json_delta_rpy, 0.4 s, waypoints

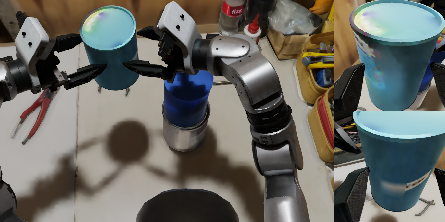R 365 77 367, 30 91 -27, 95 -32 -1, 61. L 356 149 374, 53 -80 -26, -83 -55 1, 64. Camera 7 24 864, 44 0 -90, 0 -100 -1

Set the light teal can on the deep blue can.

{"right": {"position": {"x": -9.1, "y": -9.4, "z": 19.6}, "rotation": {"roll": 1.5, "pitch": -1.4, "yaw": 4.0}, "grip": 0.67}, "left": {"position": {"x": -3.4, "y": -41.8, "z": 17.7}, "rotation": {"roll": -0.6, "pitch": -1.5, "yaw": -5.4}, "grip": 0.71}}
